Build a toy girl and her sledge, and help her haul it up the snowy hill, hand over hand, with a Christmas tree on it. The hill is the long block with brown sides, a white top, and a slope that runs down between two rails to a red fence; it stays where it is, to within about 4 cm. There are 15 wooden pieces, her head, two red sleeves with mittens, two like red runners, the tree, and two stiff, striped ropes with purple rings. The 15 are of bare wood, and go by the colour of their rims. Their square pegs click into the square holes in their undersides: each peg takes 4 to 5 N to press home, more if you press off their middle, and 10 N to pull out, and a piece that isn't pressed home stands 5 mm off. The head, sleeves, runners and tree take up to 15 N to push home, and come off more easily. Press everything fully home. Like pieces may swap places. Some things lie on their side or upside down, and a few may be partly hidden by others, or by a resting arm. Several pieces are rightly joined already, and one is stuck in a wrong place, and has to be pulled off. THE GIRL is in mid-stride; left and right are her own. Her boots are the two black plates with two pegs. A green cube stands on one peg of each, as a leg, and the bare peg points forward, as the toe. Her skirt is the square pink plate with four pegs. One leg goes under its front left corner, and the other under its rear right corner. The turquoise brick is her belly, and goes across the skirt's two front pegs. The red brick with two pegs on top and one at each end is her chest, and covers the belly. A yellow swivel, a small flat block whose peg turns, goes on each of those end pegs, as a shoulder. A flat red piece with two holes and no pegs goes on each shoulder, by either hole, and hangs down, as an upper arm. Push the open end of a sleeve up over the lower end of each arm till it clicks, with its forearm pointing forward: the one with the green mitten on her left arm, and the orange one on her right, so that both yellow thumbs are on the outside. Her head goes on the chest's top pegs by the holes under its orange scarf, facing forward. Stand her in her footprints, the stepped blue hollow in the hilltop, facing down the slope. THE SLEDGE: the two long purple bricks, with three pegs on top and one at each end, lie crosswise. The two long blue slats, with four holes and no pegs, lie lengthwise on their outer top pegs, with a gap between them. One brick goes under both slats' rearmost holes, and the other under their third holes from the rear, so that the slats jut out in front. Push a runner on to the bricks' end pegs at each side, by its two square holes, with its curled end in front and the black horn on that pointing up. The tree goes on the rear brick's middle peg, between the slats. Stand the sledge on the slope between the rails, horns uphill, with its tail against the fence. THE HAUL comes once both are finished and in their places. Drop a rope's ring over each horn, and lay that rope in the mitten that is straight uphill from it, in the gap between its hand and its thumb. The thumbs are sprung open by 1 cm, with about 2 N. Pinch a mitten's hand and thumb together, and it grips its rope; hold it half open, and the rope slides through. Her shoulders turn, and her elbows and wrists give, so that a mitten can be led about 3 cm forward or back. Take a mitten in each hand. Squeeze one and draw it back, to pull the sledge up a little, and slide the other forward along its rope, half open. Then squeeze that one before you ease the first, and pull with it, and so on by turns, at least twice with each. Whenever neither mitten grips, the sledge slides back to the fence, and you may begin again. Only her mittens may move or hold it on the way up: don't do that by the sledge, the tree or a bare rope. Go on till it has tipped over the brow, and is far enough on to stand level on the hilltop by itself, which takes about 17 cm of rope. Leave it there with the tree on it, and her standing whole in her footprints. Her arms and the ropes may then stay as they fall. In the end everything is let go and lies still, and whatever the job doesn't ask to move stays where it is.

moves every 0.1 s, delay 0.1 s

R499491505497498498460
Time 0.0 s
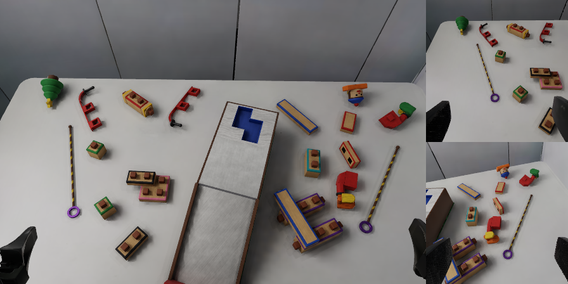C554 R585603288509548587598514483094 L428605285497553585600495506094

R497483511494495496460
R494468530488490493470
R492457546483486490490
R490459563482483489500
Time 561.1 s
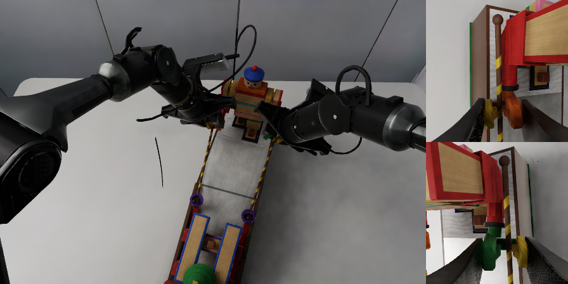C554 R535634350474586544584543466035 L504634360544588518590459483030

R496502482 L501500518
R497502484 L501499517503499499490
R498503486497499499500 L501498515503499499490
R499505487497499499500 L500497513503499499490
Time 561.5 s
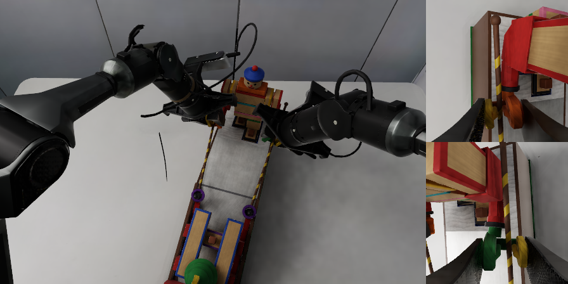C554 R534633348474586545584543466035 L504635362544588517590459483030

R499505488497499498500 L500496512503499499490
R499505488497499498500 L500496512503499498490
R499505488497499498500 L500496512503499498490
R499505488497499499500 L500496512504499498490
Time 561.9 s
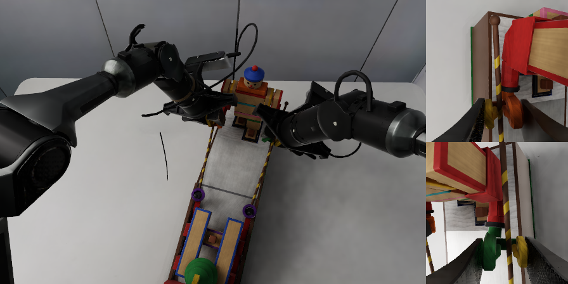C554 R534633348475586545584543466035 L504635362543588517590459483030

R499505488497499499500 L500496512504499499490
R499505488497499499500 L500496512503499498490
R499505488497499499500 L500496512503499498490
R499505489497499499500 L500496512504499498490
R499505489497499499500 L500496512504499498490
R499505490497499499500 L500496512503498498490
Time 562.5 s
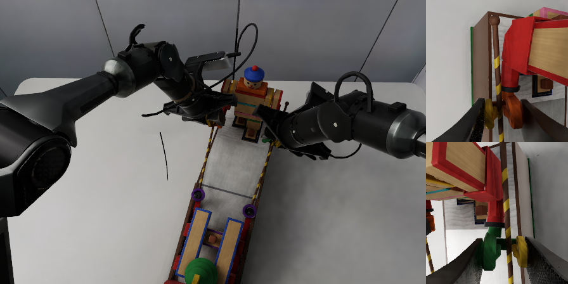C554 R534633347475586545584543466035 L504635362543588517590459482030

R499505491497499499500 L500496512503498498490
R499504491497499499500 L500496512503498498490
R499504491497499499500 L500496512503498498490
R499504491497499499500 L500496512503498498490
R499504491497499499500 L500496512503498498490
R499504491497499499500 L500496511503498498490
R500504492 L500496509503499499490
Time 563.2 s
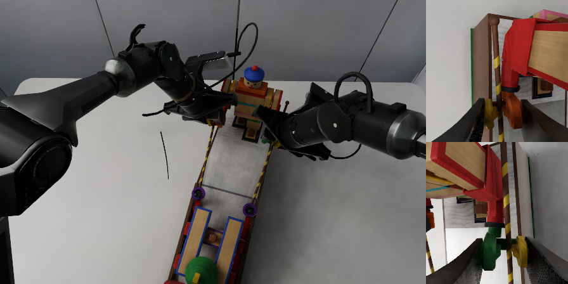C554 R534633346475586544584542466035 L504635363544588517590459482030

R500504494 L499497508503499499490
R500503497 L499497507
R500503497 L499497506
R501503497 L499497506
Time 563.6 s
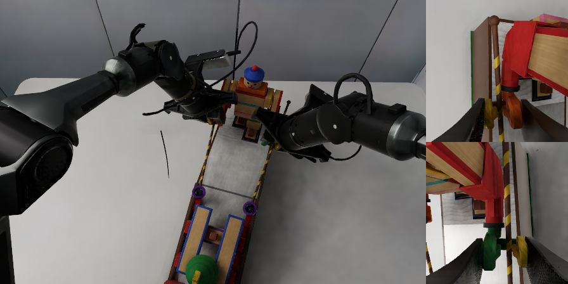C554 R534633345475586543584542466035 L504635363544588518590459482030

R501502498 L499497506
R500502498 L499497506
R500502498 L499497506
R500502498 L499497506
R500502498 L499498505
R500502498 L499498504
R500502498 L500499502
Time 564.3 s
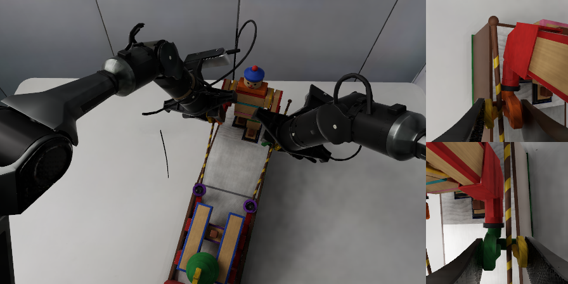C554 R534633345475587543584542466035 L504635364544588520589459482030

R500502499
R501502499
hold
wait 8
R500500500500500499486
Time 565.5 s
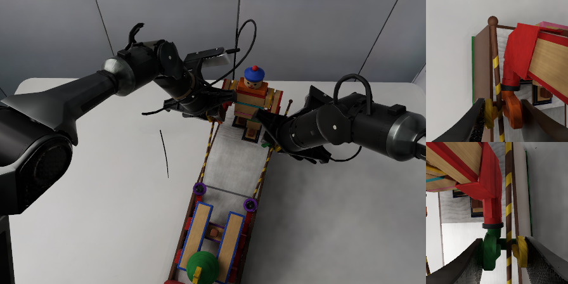C554 R534633345475587543584541466035 L504634365544587520589459482030

R500500500500500499486
R500500500500500500492
R500500500500500500493
R500500500500500500493
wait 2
R501502503500501499490
R502503505499502499490
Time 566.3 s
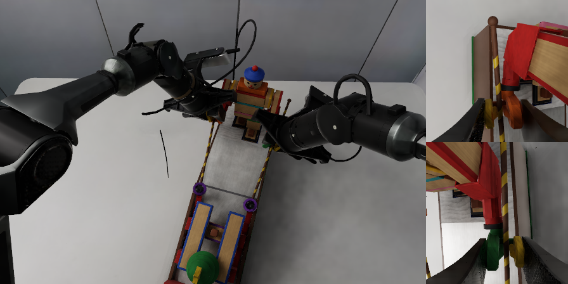C554 R534633345475587543585541466030 L504634365544587520589459482030

R502503506
R502503507
R501502506 L500500500500500500514
R501501505 L500500500500500500506
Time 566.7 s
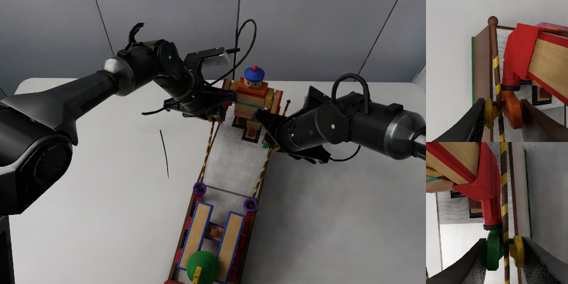C554 R534634345475587542584540465029 L504634365544587521589459482031

R501500505
R501500505 L501503494
R501500504 L501504493497501501500
R501500504 L501504493497501501500
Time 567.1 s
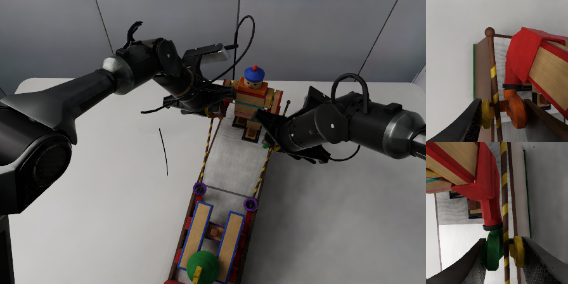C554 R534635345476588542585540465029 L504633367545586523589458482036

R501500504 L501503493497501501500
R502501509 L501502487498500500500
R503502514500500500490 L501501480498499500500
R504501516 L500501478
R504500516 L500498480499498499500
R505499516 L500498482
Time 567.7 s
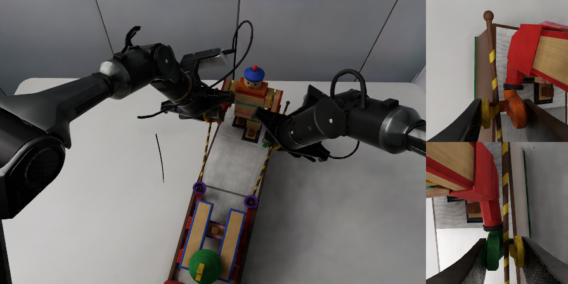C554 R535636347475588540585540464029 L503634364544587523590458484036

R505498518503499500490 L499498482
R505497518503499500490 L499498482
R505496519503500500490 L499498482
R505495519503500500490 L499498482498500500500
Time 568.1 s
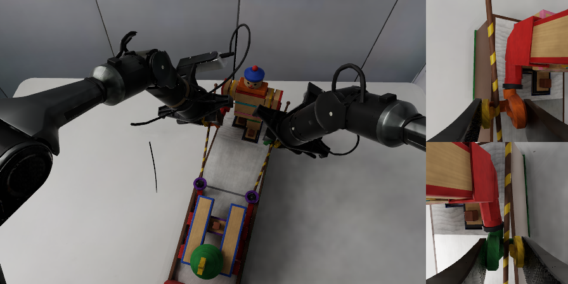C554 R535637349475589539585539465029 L502633361545586524589458485036

R505494519504500500490 L499498482
R505494518504500500490 L499499484498499501500
R504494516504501501490 L500500486
R504494514504501501490 L500501488
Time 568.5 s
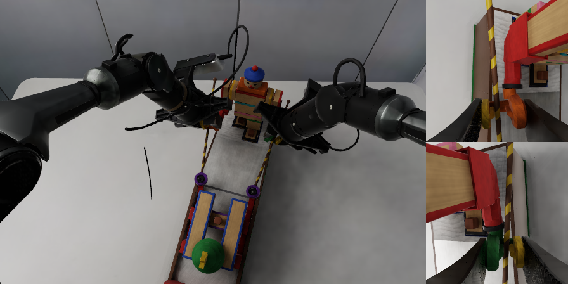C554 R536637352475589538585539465029 L502632357545586525589457487036

R503494513504501501490 L499502490
R503494513504501500490 L499502491
R503494512504501500490 L500502491
R503494512504501500490 L499502492
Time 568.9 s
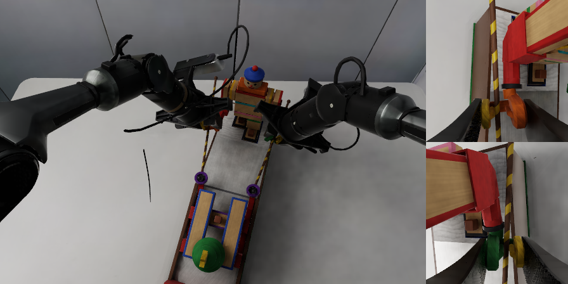C554 R536637352475589538585539465029 L502632357545586525589457488036

R503494512504501500490 L499502492
R503494512504501500490 L499502492
R503494512504501500490 L499502492
R503493512504501500490 L499502492
R503494512504501500490 L500502492
R503494511504501500490 L500502494
R503495509504501500490 L500502495
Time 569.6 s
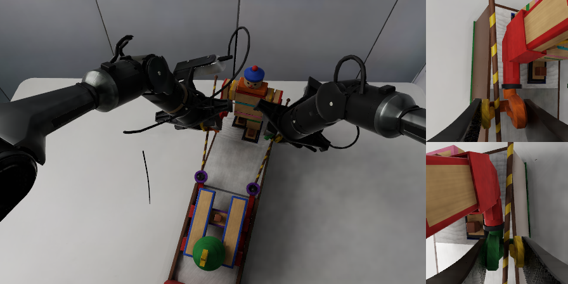C554 R536637353475589538585539465029 L502632356544586525590458487036

R503495509504501500490 L500502496
R503495509504501500490 L500502496
R503495509504501500490 L500502497
R503495509504501500490 L500502497
R502496508503501500490 L500502497
R502496507 L500502497
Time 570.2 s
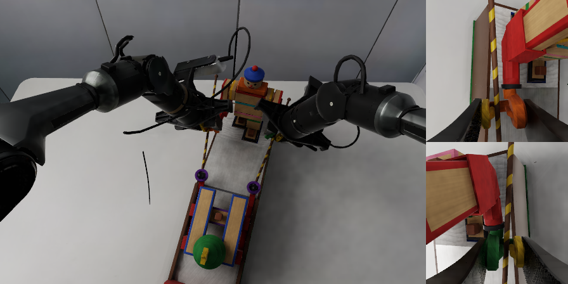C554 R537636353475589539585539465029 L502632356544586525590458487036

R501497505 L499502497
R500498503 L500502497
R499499502 L500502497
R499499502 L500502497
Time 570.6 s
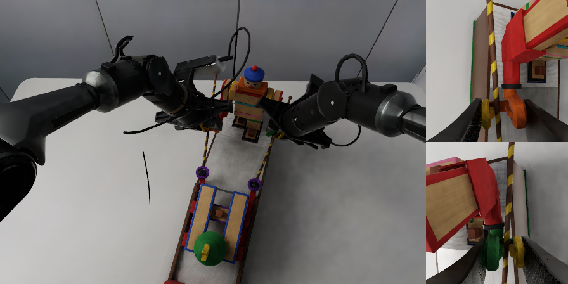C554 R537636354475588540585540465029 L502632355544586525590458487036

R499499502 L499502497
R499499502 L499502497
R499499502 L499502497
R499499502 L499502497
R499498502 L500501497
R499499501 L500501498
R500499501
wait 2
L500501499500501500485
L500501499500500500485
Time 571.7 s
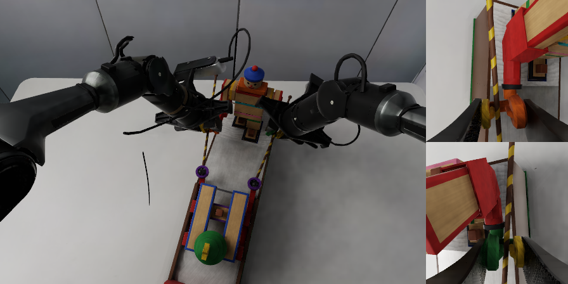C554 R537636355475588541585540465029 L502632355544586524590458487033

L500501499500500500492
L500501499500500500492
L500501499500500500492
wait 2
L500503503499499500490
L499506506498497500490
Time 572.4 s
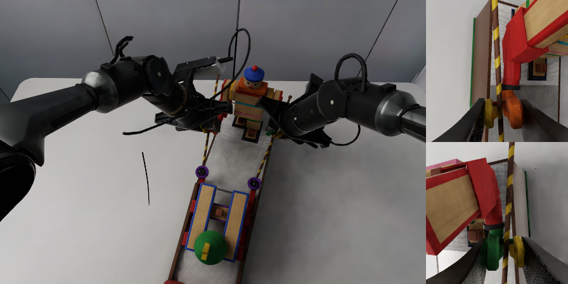C554 R537636355475588541585540465029 L501632355544587524590458487030

L500506507
L500505508
R499500499500499500514 L500505507
R499500499500499500507 L500504506
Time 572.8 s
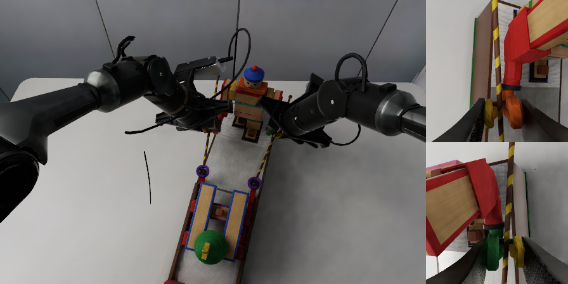C554 R537636355475588541585540465031 L502632355544587524590458489030

L500503505
R497502495 L500503505
R497503494 L499502505
R497503494 L499503506
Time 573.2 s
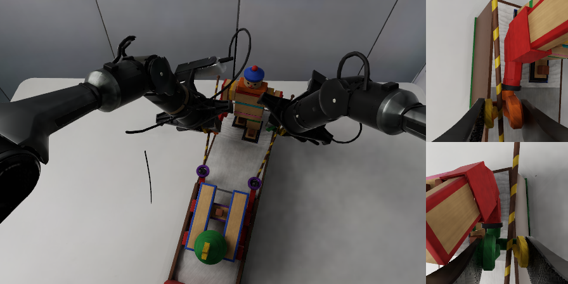C554 R538635357475587543585541466036 L502633355544587523590458489030

R497503494 L499503505
R495502488499501501500 L501503510500501500490
R493501481499503501500 L502504514
R493501479499503501500 L503504516
R494501480 L502503518502501500490
R496501482 L501501520
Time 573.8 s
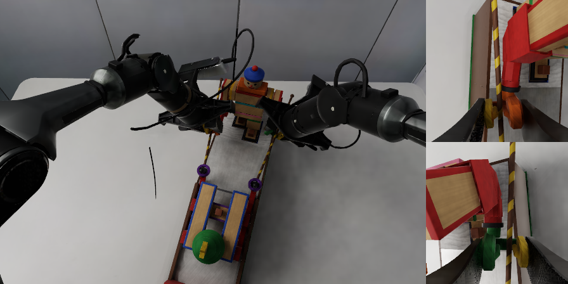C554 R536635353476587544584542464036 L503634356543588520590458488030

R496501482 L501500521503500499490
R496501482498501500500 L501499522503500499490
R496501482 L501499523504500499490
R496501482498502500500 L501498523504500499490
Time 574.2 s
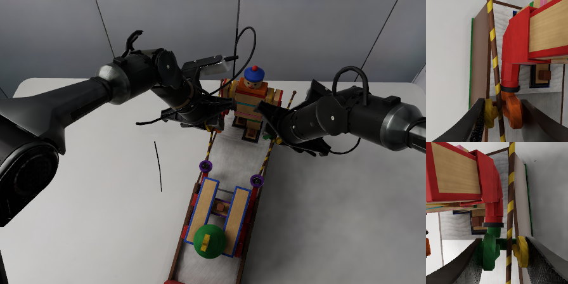C554 R535634350476586544583542464036 L504635358543588519590459487030

R496501482 L501497523504499499490
R497501484 L501497521504499499490
R498501486 L500497519504499499490
R499503489 L499497517504499499490
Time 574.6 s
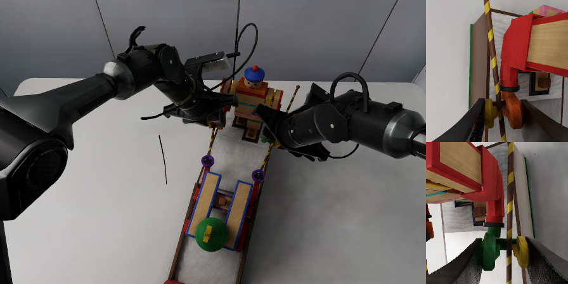C554 R534633347476586545582543462036 L505635361543588518590459486030

R500504490 L498497515504499499490
R500504491 L498497515504499499490
R500504491 L498497514504498499490
R500504491 L498498514504498499490
R500504492 L498497514505498499490
R500504491 L498498514505498499490
R500504491 L498498515504498499490
R500505491 L498497514504498499490
R500505491 L498497514505498499490
R500504492 L498498514505498499490
R500504492 L498497514504498499490
R500504492 L498497515505498499490
R500504492498500499485 L498497514505498499490
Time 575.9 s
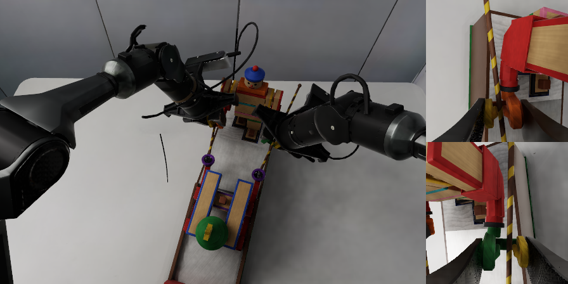C554 R534633347476586545582543462036 L505635361543588518590459486029

R500504492498500499485 L498497514504498499490
R500504492498500499492 L498498515504498499490
R500504493498500499493 L498498514504498499490
R500504493498500499493 L499497514505498499490
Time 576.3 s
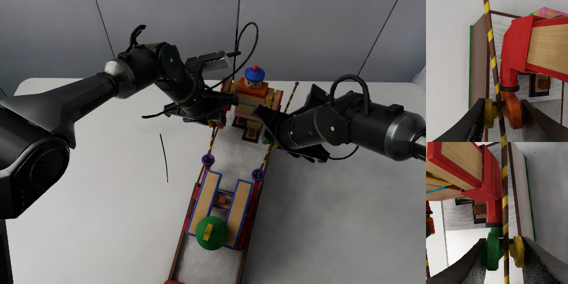C554 R534633346476586545582543462029 L505635361543588518590459486029

R501504493 L498497514505498499490
R500504493 L498497514504498499490
R502507500497500499490 L498498515504498499490
R504509506497501498490 L498497514505498499490
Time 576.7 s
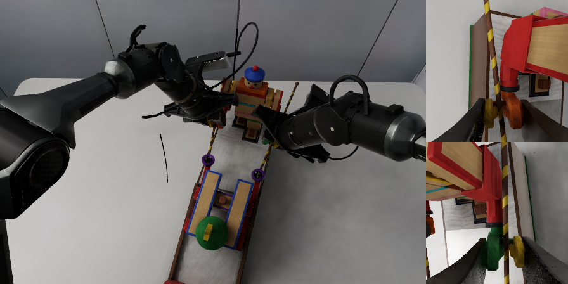C554 R534633346477586545582543462029 L505635361543588518590459486029

R504509507497501498490 L498497514505498499490
R504508505497501499490 L499498514504498499490
R503507502 L499498513504498499514
R502506500 L499498512503498499506
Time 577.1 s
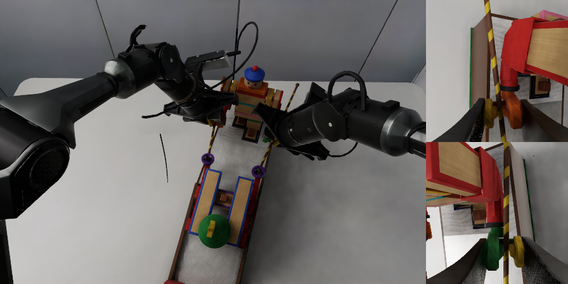C554 R534633348477586545582542461029 L505634362543588519590459485029

R501505500 L499498512503498499500
R501505500 L499498512503498499500
R501505500 L499498511503499499500
R501504499 L499498511503499499500
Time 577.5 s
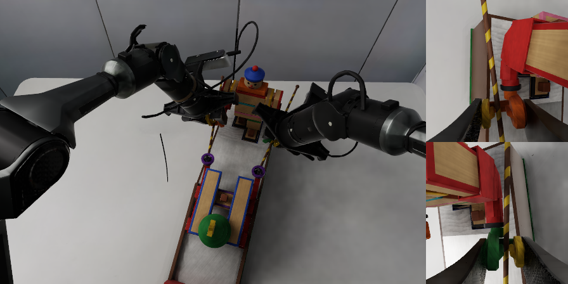C554 R535634348477587544582542461029 L505634362543588519590459485036

R501504499 L499499510503499499500
R503505504499499499490 L497498497503495499500
R504505509 L495496485504492499500
R504505511499498499490 L495496482503492499500
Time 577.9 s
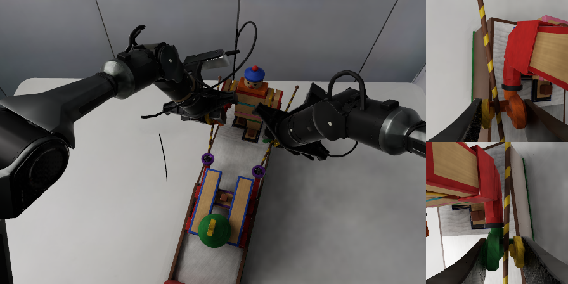C554 R535634348477587544582541461029 L503635362543588521590459487036

R505504512 L498494486502495499500
R505503511 L499495491502497499500
R505502511499499499490 L498496492501497499500
R505501510 L498496492
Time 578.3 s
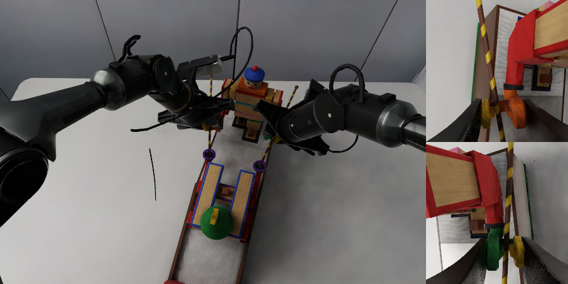C554 R535635351477587543583541462029 L502634358542587525591459491036

R505501510499499499490 L498496492
R504501508 L499496494
R503501506 L499498495
R503501504 L500499497
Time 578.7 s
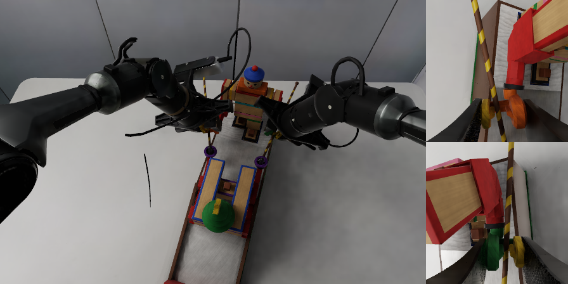C554 R536635354476587543584541463029 L501632355542587526591458493036

R502501502 L500499498
R502501502 L500499498
R502501502
R502501501
R502501502
R502501502
R502501501
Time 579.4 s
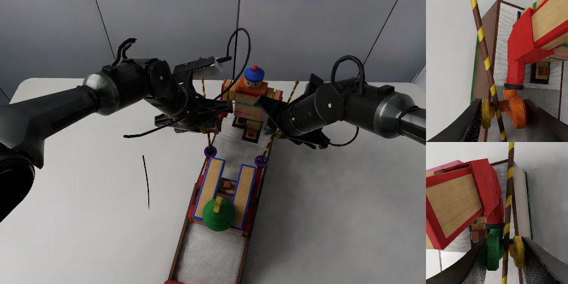C554 R536635355477587542584540463029 L501632355542587526591458493036

R502501501
R502501501
R502501501
R502501501
R502501501
R502501501
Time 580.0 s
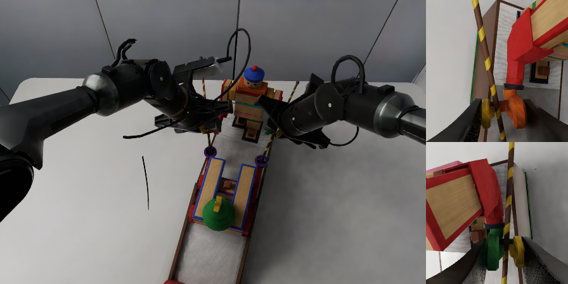C554 R537635355477588542584540463029 L501632355542587527591458493036

hold
hold
hold
hold
L500500500500499500486
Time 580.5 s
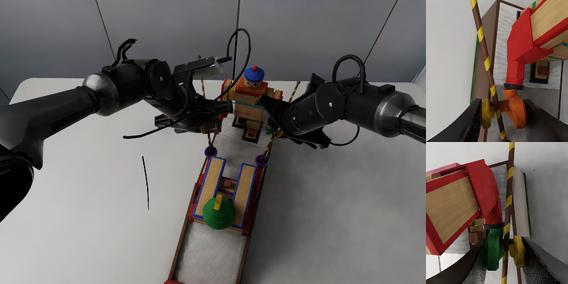C554 R537635355477588542584540463029 L501632355542587527591458493036

L500500500500499500486
L500500500500499500492
L500500500500500500492
L500501500500500500492
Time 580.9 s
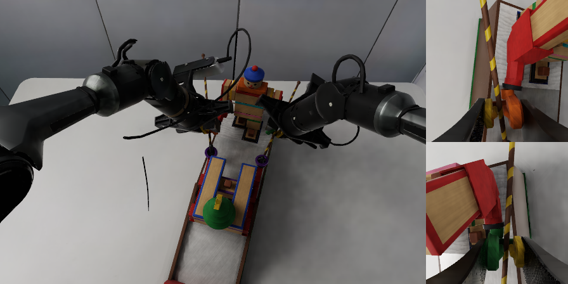C554 R537635355477588542584540463029 L501632355542587527591458493030

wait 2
L500503502
L499505505499501500490
L499505506
L500505507
R500500500500499500514 L501504505
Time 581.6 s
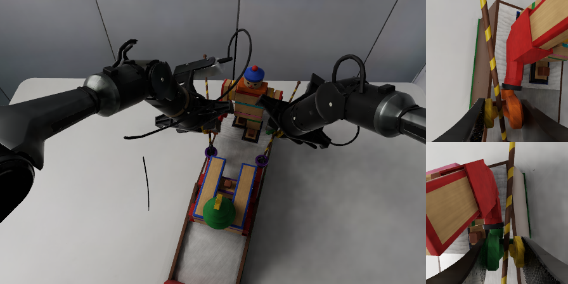C554 R537635355477588542584540463029 L501632355542587527591458492029

R499500500500499500507 L500503504
L500503503
R498500499 L500503503
R498500498 L499504503
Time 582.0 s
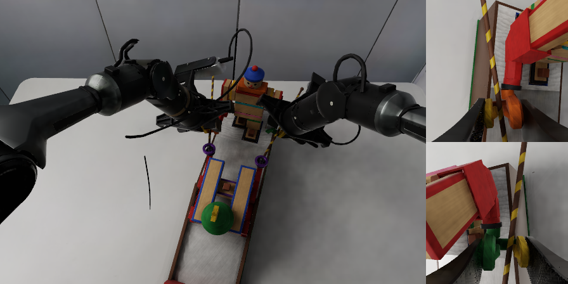C554 R538635356477588542584540464036 L502632355542587527591458492029

R498500498 L499504503
R498500498 L499503503
R497500493500502501500 L501505509
R495499488500504501500 L502506514
R495500487500504501500 L502505516
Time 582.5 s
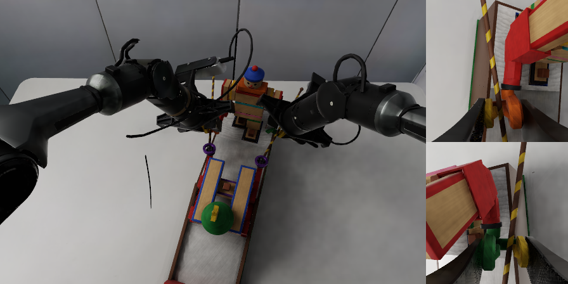C554 R538636355477588542584540463036 L502633356542587526591458492029

R495499488 L501503517
R496499491501501500500 L501501518
R497499491 L500501518500501500490
R497499491501501500500 L500499519
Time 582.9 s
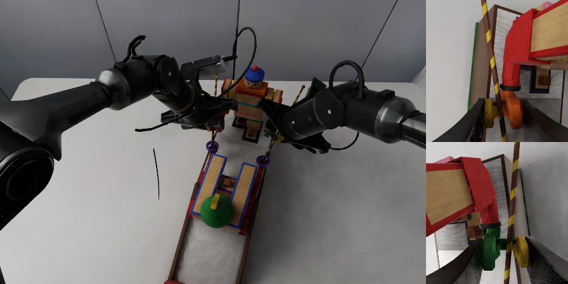C554 R537636353478588543582540459036 L504634358542587525591459492029

R496499490 L500498519501502500490
R496499490501501501500 L500497519
R496499491 L500497519502502499490
R497499492500501500500 L499497517
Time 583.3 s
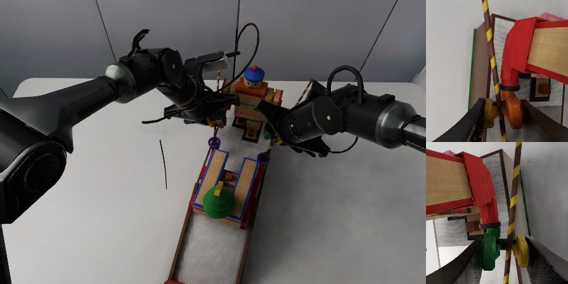C554 R536635351479587544581540458036 L505635362542588523591459490029

R497499493 L498497514
R498499494 L499496511
R498500494 L499496509
R499500494 L499496509
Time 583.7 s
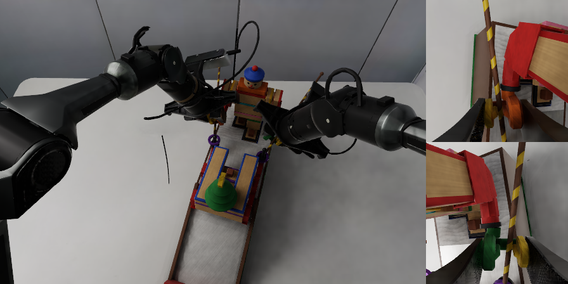C554 R536635350479587544581541457036 L505635364542588523591460488029

R499500494 L499497509
R499500494 L499497508
R499501494 L499497509
R499501494 L499497508
R499501495 L499497508
